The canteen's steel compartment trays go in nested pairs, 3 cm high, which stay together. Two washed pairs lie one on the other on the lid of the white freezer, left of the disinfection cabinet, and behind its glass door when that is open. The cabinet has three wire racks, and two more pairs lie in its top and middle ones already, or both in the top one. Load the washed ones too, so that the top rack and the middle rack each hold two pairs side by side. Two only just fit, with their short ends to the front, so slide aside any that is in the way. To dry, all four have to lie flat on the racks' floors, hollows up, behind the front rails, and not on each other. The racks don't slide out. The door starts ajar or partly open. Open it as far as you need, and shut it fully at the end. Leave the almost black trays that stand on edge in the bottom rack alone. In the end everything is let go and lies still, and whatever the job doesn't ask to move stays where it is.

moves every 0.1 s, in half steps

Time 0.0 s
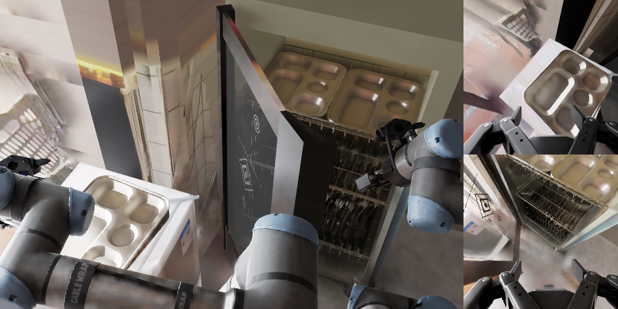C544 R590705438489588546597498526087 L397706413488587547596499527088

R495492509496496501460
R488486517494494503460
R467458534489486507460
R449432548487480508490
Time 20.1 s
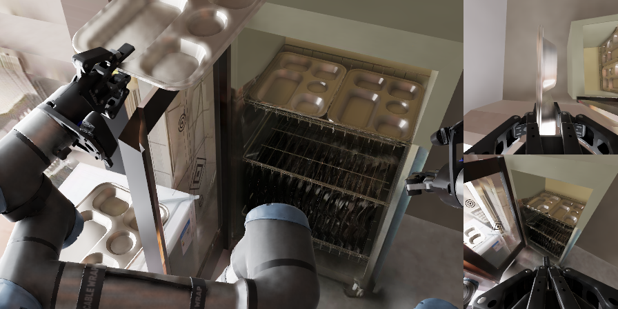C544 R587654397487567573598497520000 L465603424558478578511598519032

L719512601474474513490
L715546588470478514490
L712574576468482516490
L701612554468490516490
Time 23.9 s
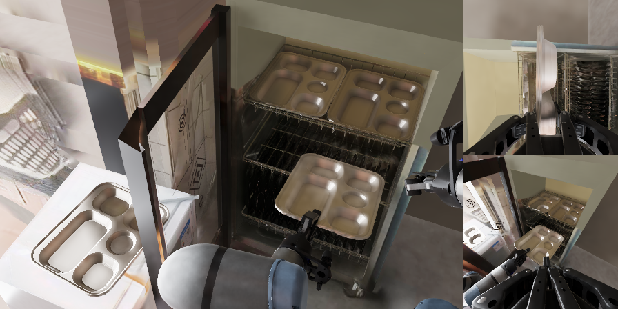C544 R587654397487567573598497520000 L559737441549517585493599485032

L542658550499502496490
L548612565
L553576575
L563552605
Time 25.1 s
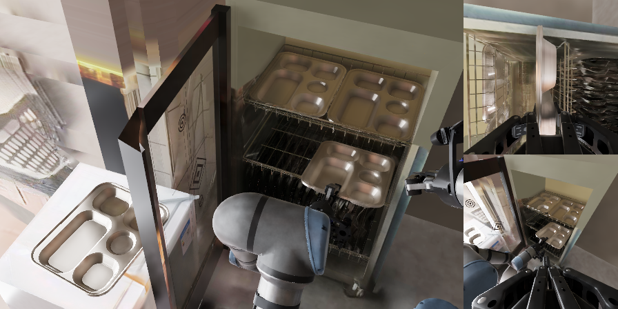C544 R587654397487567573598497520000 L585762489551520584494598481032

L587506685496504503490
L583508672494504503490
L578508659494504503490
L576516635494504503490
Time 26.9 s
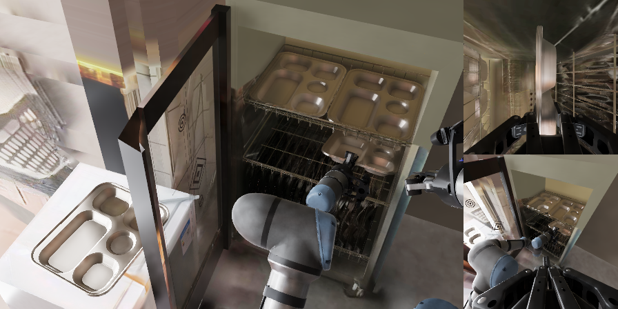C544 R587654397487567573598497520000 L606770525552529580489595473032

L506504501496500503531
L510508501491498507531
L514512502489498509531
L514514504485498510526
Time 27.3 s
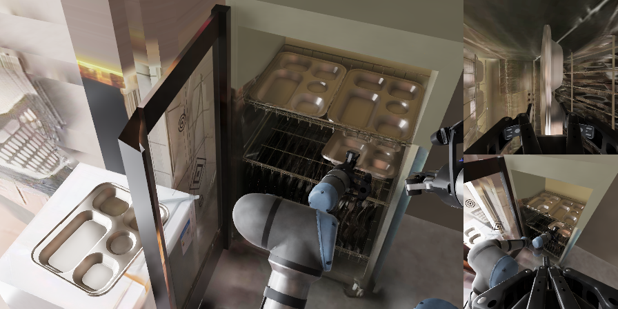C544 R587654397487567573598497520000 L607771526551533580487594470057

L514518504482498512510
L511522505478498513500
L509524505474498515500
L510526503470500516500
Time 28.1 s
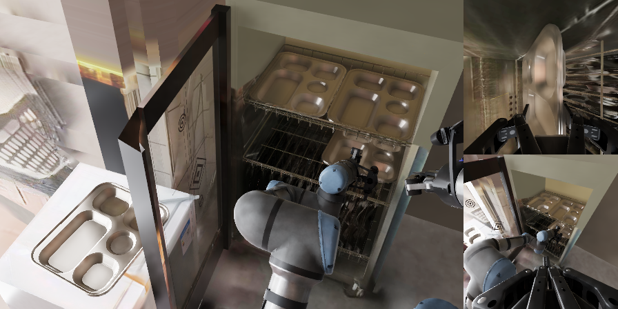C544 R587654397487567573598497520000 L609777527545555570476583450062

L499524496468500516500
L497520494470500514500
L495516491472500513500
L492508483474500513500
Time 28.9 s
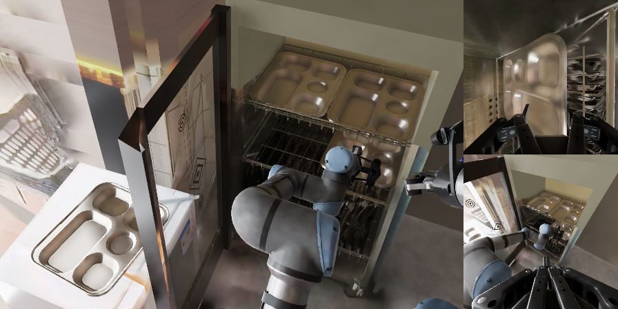C544 R587654397487567573598497520000 L608779523538573557469568434062

L476496451
L476490451
L476480451
L467458443506500497500
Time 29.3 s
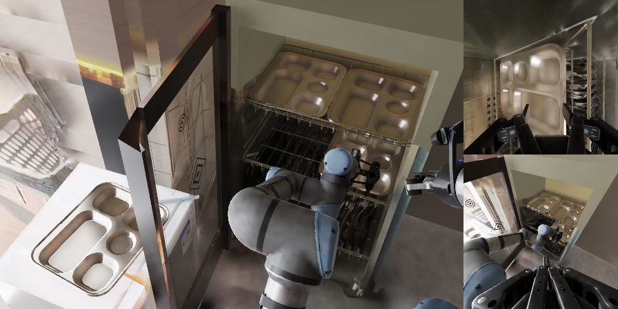C544 R587654397487567573598497520000 L605778517538574556468567433062

L460442434511500493500
L447420423517500492500
L438404413522500489500
L424392402525496491500
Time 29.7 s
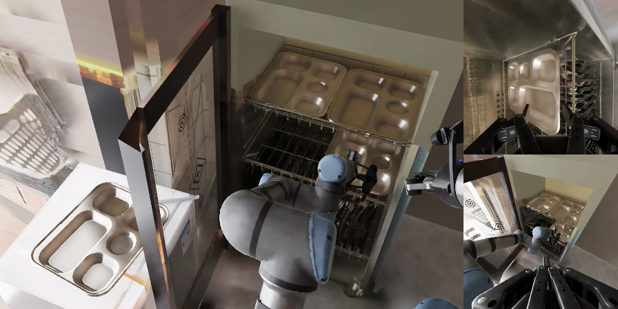C544 R587654397487567573598497520000 L600768509540569561471572437062

L413384392525492493500
L398376382525488497500
L385368374526482501500
L376364367526480503500
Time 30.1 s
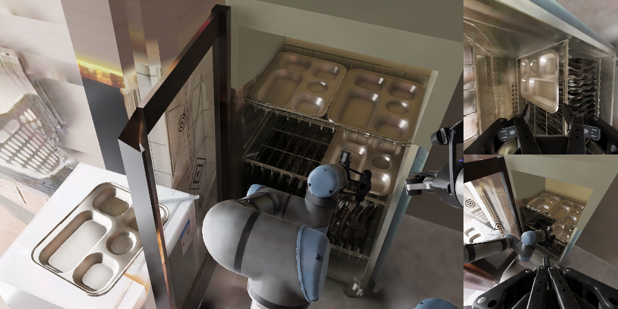C544 R587654397487567573598497520000 L588753496538561570475579445062

L370362362526478503500
L369360360526478503500
L369360360526478503500
L369360360524478503500
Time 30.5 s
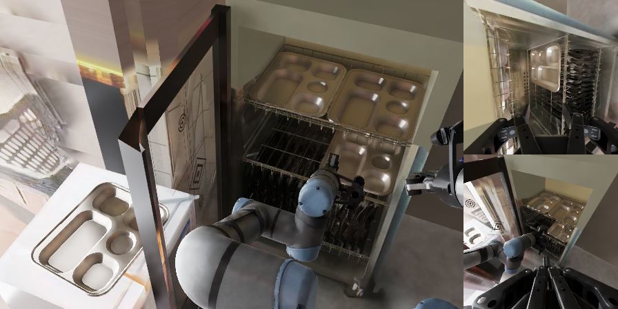C544 R587654397487567573598497520000 L573735479531553579478585452062

L368362362524476505500
L381376374522478505500
L392390385520480505500
L417418409516486502500
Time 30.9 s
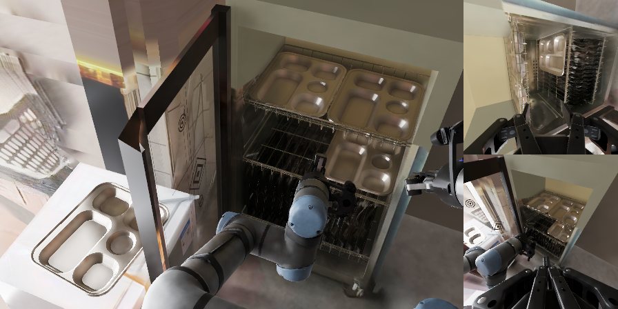C544 R587654397487567573598497520000 L559718464522545587481589459062

L436440431512490502500
L459464454506494501500
L475482473
L486494486
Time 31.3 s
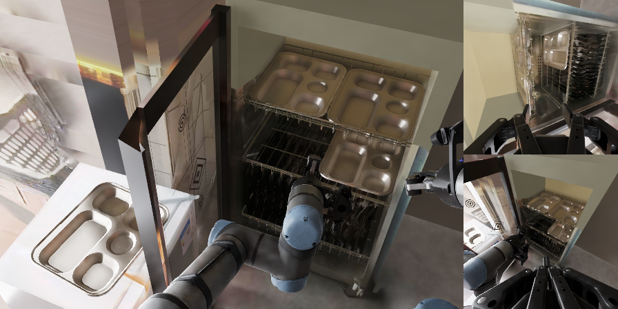C544 R587654397487567573598497520000 L553712458520541589482591462062

L491502493
L494504497
L496506498
L498506500
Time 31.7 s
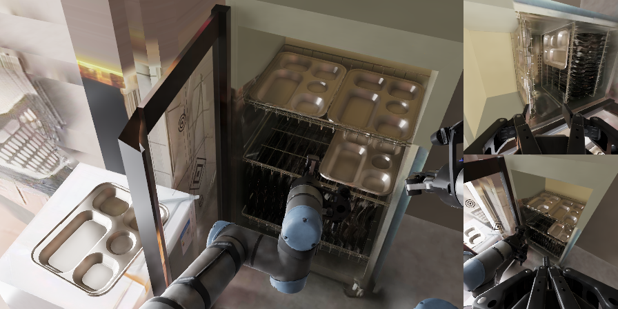C544 R587654397487567573598497520000 L552712457519541589482591462062

L498506500
L498506500
L498506500
L500506500
L500506500
L500504500
L500504500
L500504500
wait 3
L494492497500500500460
L489482495500500500460
L472450484502500496460
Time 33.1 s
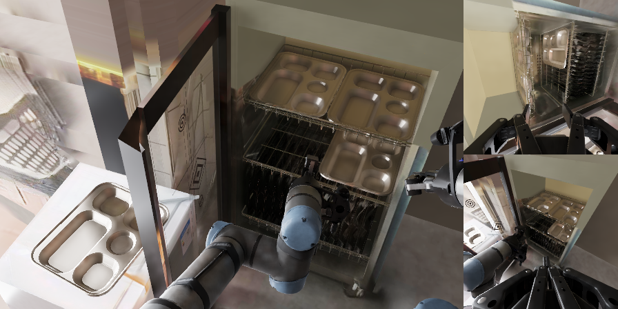C544 R587654397487567573598497520000 L551711457519542589482591461056

L457422476505500495490
L434380463507502489473
L417348455510502487488
L402322449510502485500
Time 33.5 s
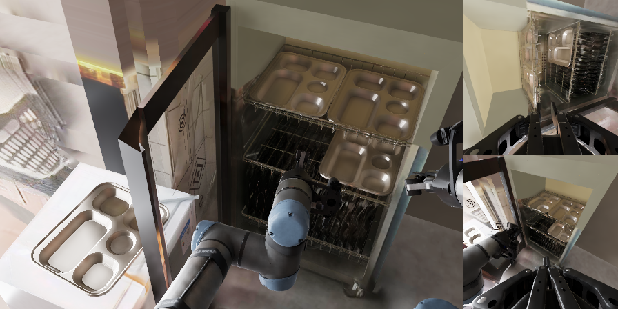C544 R587654397487567573598497520000 L544699453521539590485592464022

L394306448512500483500
L387298455514500482500
L384292463514498482500
L382290475516498482500
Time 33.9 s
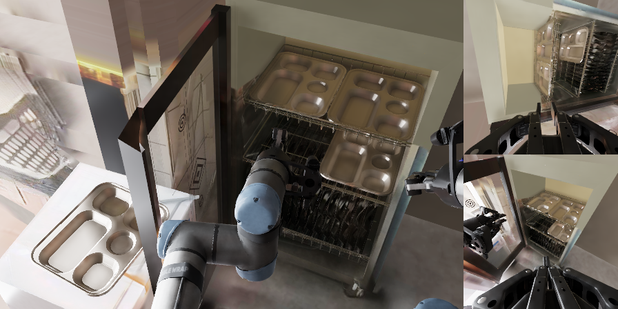C544 R587654397487567573598497520000 L531676448524533592492595468022

L381288483516498482500
L378288490518498482500
L378288494518498482500
L373290496520496484500
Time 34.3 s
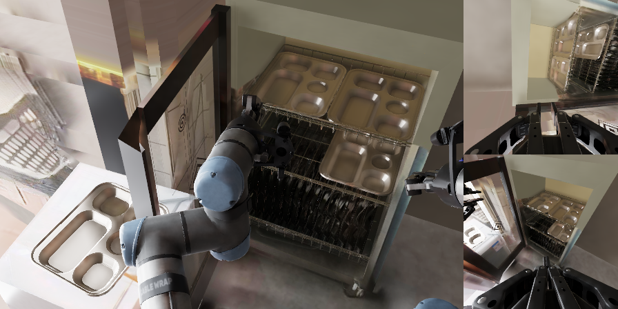C544 R587654397487567573598497520000 L516650448525524594500597475022

L372294496520496484500
L364298495522494485500
L356304494522494487500
L340320488524494489500
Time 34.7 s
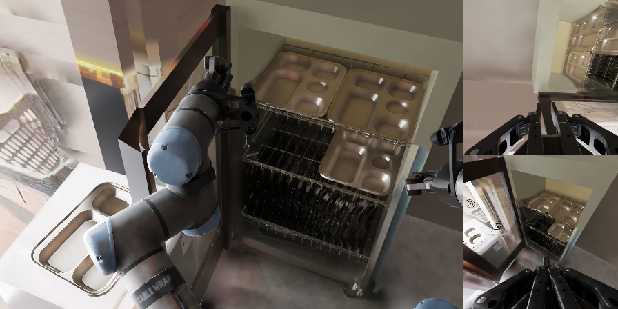C544 R587654397487567573598497520000 L499626448524514596507598484022

L327338482525492491500
L306376475525496495500
L292408469524502499500
L293452461520508505500
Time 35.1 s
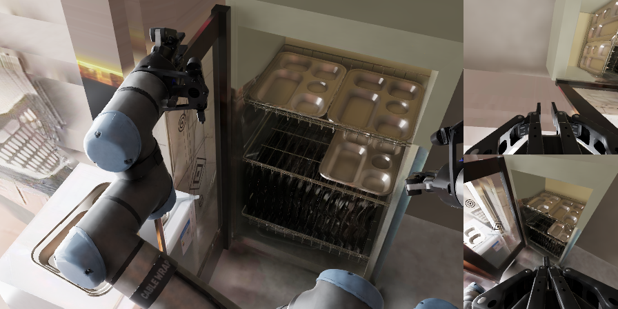C544 R587654397487567573598497520000 L476610446523504597510599494022

L333482463513508506500
L333516452509514509500
L336562441501516510500
L331596432496520512500
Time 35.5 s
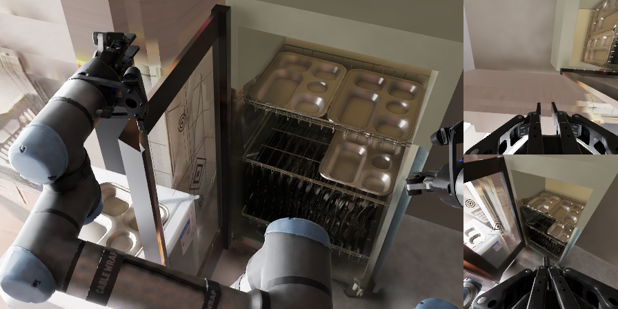C544 R587654397487567573598497520000 L455610441528499596507600499022

L338630423493520511500
L345654418489520511500
L358674413487520510500
L368684413485518510500
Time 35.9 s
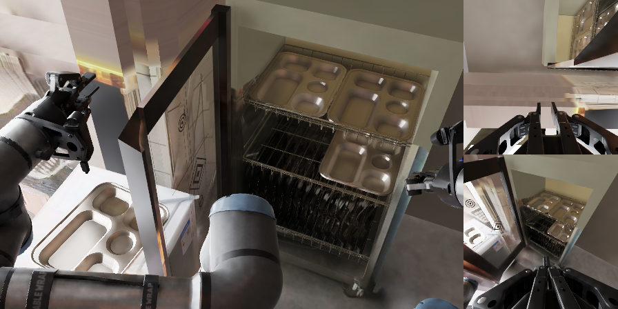C544 R587654397487567573598497520000 L436627431536504593502600494022

L378694412485518510500
L384698413483516508500
L392702414483514508500
L396706416483514508500
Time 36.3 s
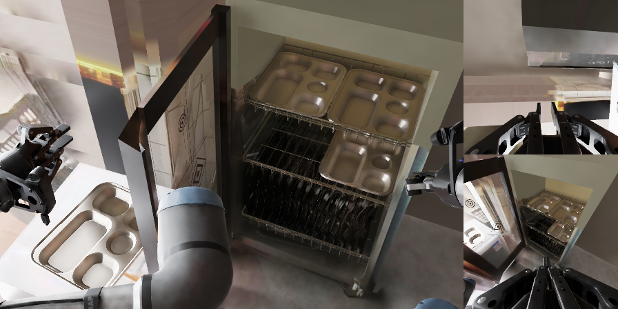C544 R587654397487567573598497520000 L422650421542512590498599488022

L402710419483514510500
L405712421483512510500
L413716426481510510500
L418720429480510512500
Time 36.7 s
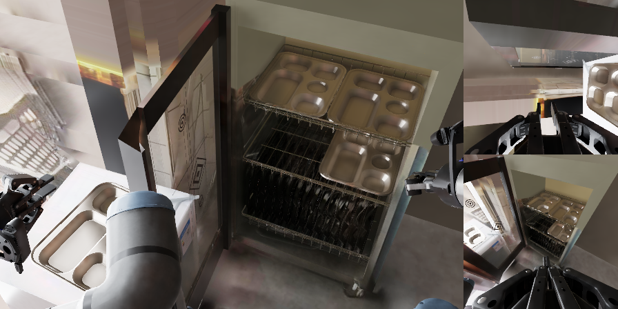C544 R587654397487567573598497520000 L410676411546520587493598481022

L426724434480508512500
L431728439478506513500
L435730441478504513500
L438732446478504515500
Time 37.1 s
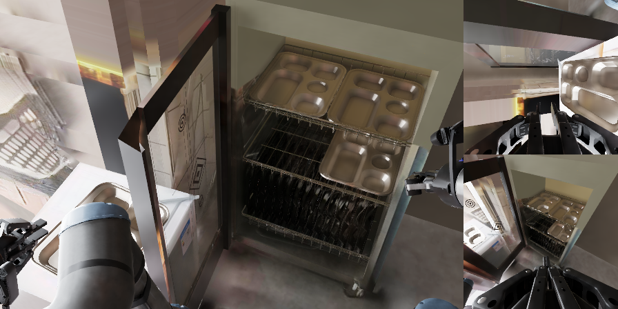C544 R587654397487567573598497520000 L402699405547529583488596474022

L442732446478502515500
L446732449478500515500
L452712453480500516500
L459692460482500514500
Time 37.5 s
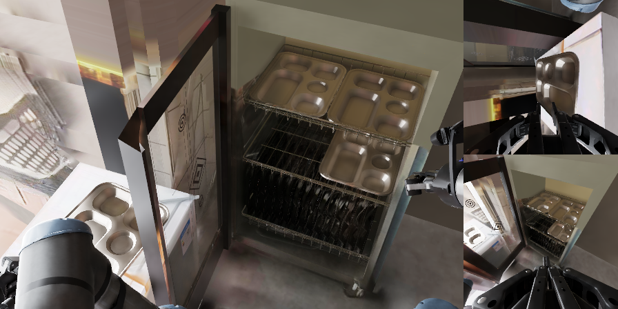C544 R587654397487567573598497520000 L395730398545540580481592464022

L468650470487500510500
L475614477489500509500
L484574484493500505500
L489544491496500503500
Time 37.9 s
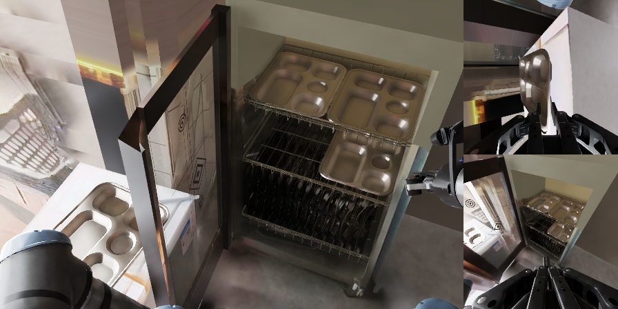C544 R587654397487567573598497520000 L392745395544546577478589460022

L495524495
L496512498
L498506500
hold
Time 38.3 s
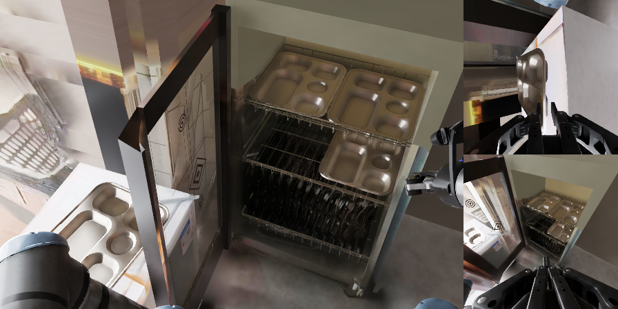C544 R587654397487567573598497520000 L392747394543547577477589459022

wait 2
L503508508
L510514519502498500500
L519526537504498499500
L529538554506498497500
L536536563506498497500
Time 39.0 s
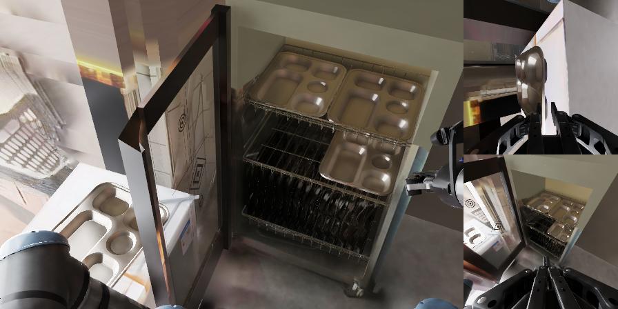C544 R587654397487567573598497520000 L393749397543546578478589460022

L539532570
L536522563
L533514557
L523508539
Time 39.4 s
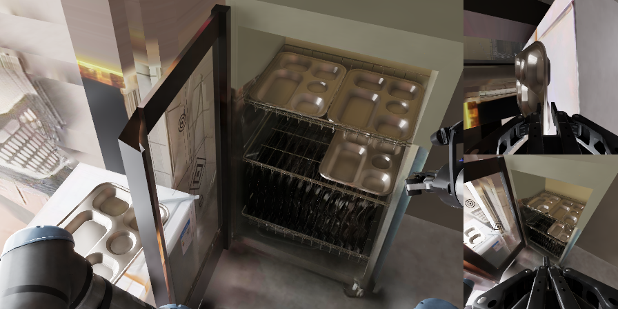C544 R587654397487567573598497520000 L398753405543544579479590461022

L515504526
L508500515
L505500507
L503498504
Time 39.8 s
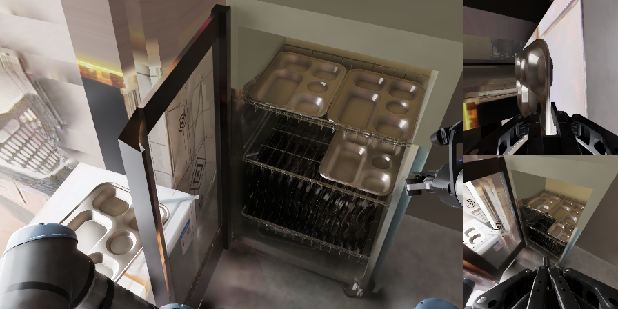C544 R587654397487567573598497520000 L399754408543544579479590462022

hold
hold
hold
L502498500500500500478
L500498500500500500478
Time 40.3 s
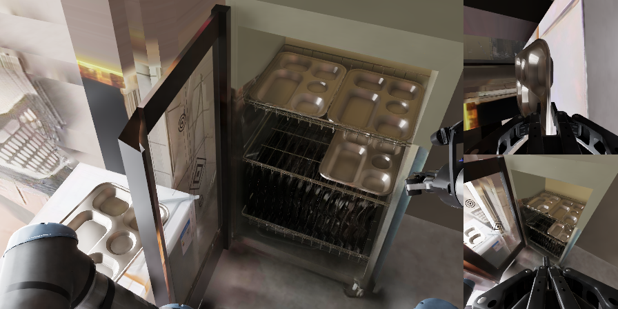C544 R587654397487567573598497520000 L399754408543544579479590462022

L500498498500500500478
hold
L494500487502500498485
L489500478504500497485
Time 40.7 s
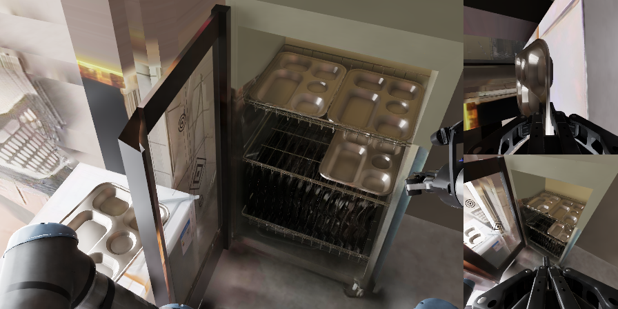C544 R587654397487567573598497520000 L399753408543544579479590462015

L471500446509500493485
L456500420515500492490
L443500394528500483490
L433498377539500479490
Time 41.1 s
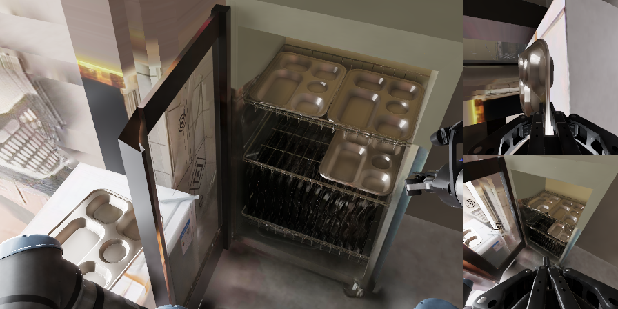C544 R587654397487567573598497520000 L394753399545537581482593467014

L433496377552500472490
L435496381561500467490
L448496405554500471488
L457496424548498474489
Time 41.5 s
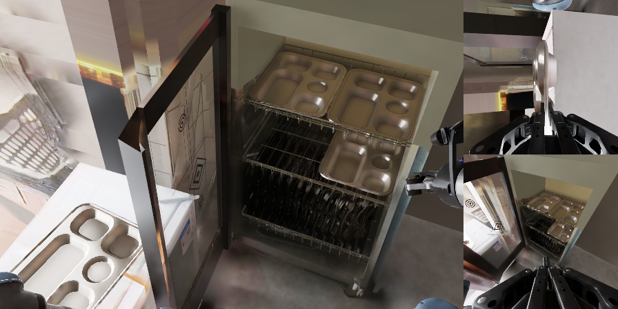C544 R587654397487567573598497520000 L387753386548513587494599489009

L472498450533498482491
L482498469520498488492
L490500483511500493492
L495500491506500497492
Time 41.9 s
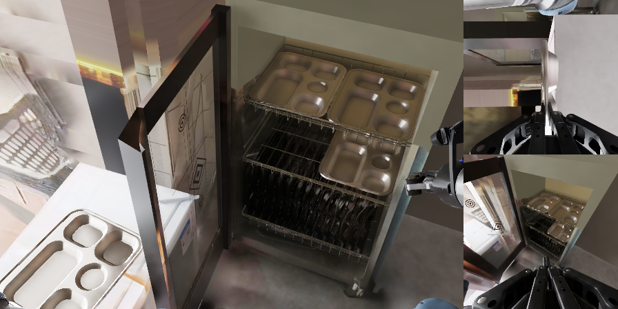C544 R587654397487567573598497520000 L384753381548502588499600499008

L497500494
L499500496
hold
hold
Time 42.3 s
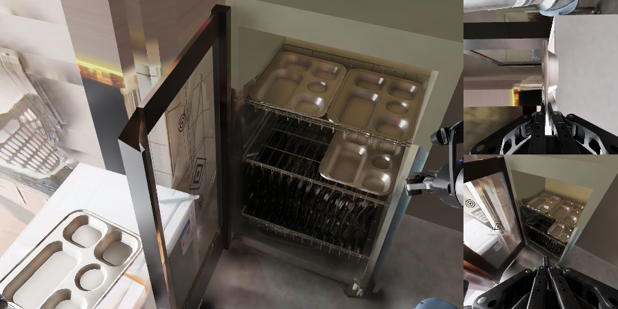C544 R587654397487567573598497520000 L384753381548500588500600500008

hold
L500500498500500500540
L500500498500498500540
L500500498500498500540
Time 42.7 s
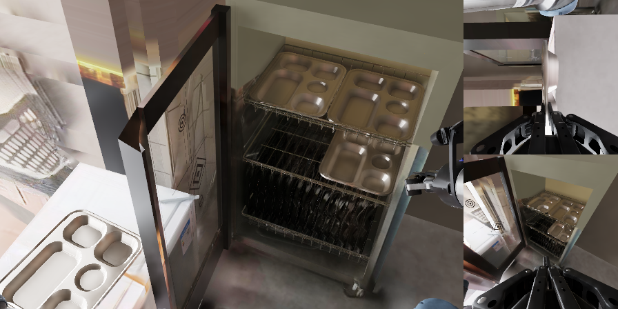C544 R587654397487567573598497520000 L384753381548500588500600500014

L502502498500498500540
L504502499500492500528
L506504497500488500513
L513506494500478500500
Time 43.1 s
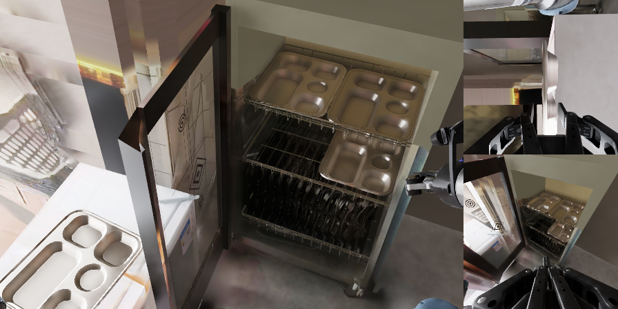C544 R587654397487567573598497520000 L385753380545500589500600500048

L517510490500470500500
L522512489500464500500
L524512489500460500500
L528512489500458500500
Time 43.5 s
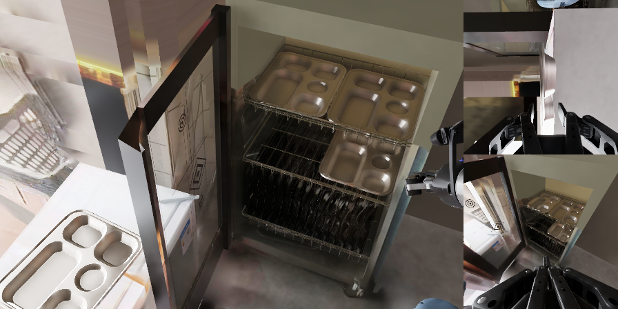C544 R587654397487567573598497520000 L387755379533499594500600501047

L529512492500456500500
L535510509498460500500
L541506523498462500500
L542504534498470500500
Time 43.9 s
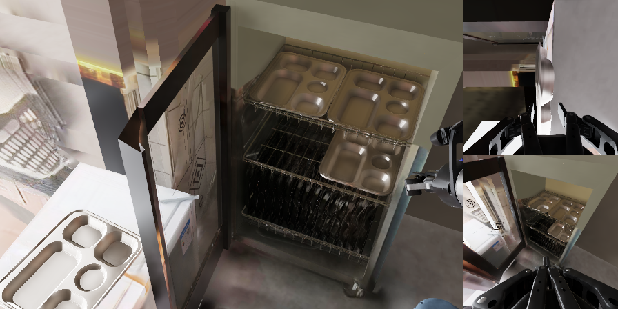C544 R587654397487567573598497520000 L391756380516500599501600500047

L541502540500476502500
L530500530500484502500
L520500521500490502500
L511500511500494500500
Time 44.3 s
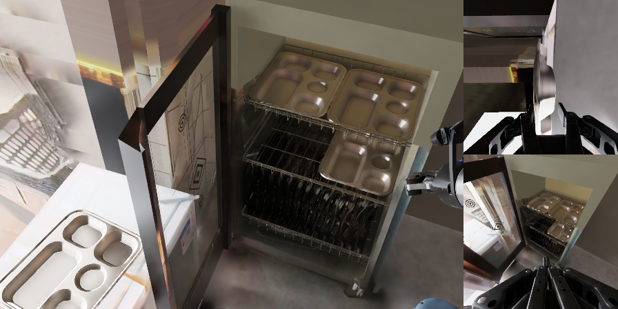C544 R587654397487567573598497520000 L395756383509500600500600500047

L505500507
hold
hold
hold
